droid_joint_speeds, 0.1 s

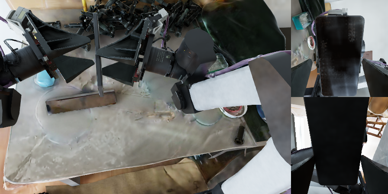R joints 8 102 36 73 -57 87, 339 -19 200, 43 90 6, 15 0 -99, 79. L joints -7 109 45 72 60 -89, 370 20 201, 38 -92 6, -14 1 99, 87. Camera 60 1 563, 43 -21 -88, -23 -97 12

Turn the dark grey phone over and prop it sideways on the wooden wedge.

[0.00, 0.00, 0.00, 0.00, 0.00, -0.01, 0.31, 0.00, 0.02, 0.02, 0.00, 0.00, 0.00, 0.00]
